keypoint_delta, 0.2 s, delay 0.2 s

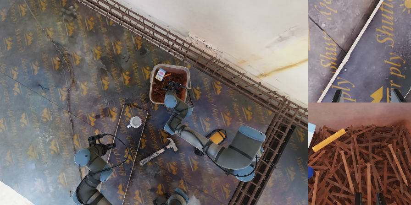R 139 1219 228, 14 87 48, 96 0 -28, 19. L -299 1069 -201, 16 99 2, 94 -15 30, 60. Camera 1281, 0 100 9, 100 0 0

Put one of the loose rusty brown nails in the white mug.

R501506504506500498497500500 L500500500
